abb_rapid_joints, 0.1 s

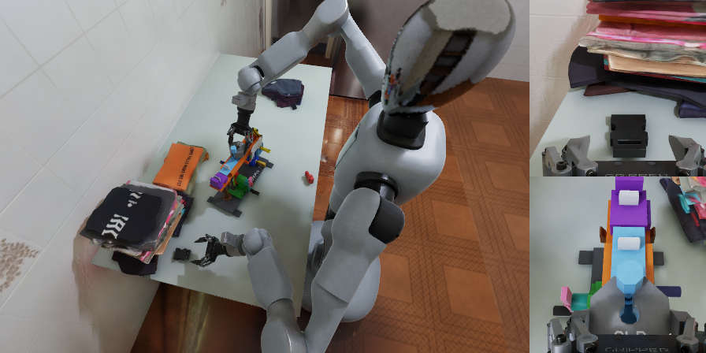R joints 50 57 -107 90 76 -17 -40, 506 -60 226, 4 52 -85, 100 -10 -2, 70. L joints 48 -24 35 -109 -78 -13 -58, 514 361 67, 83 27 -50, 31 -95 0, 77. Camera 134 540 1041, 21 -53 -82, -93 -38 0
T_ROB_R: MoveAbsJ [49.9,57.3,-107.0,90.2,76.3,-16.7,-40.2], vmax, fine, tool0;
T_ROB_R: g_MoveTo 70.0;
T_ROB_L: MoveAbsJ [48.2,-24.4,34.7,-109.4,-78.1,-13.1,-57.8], vmax, fine, tool0;
T_ROB_L: g_MoveTo 77.4;

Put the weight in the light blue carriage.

T_ROB_R: MoveAbsJ [49.5,58.0,-106.7,90.1,76.9,-17.2,-39.6], vmax, fine, tool0;
T_ROB_R: g_MoveTo 29.7;
T_ROB_L: g_MoveTo 78.4;
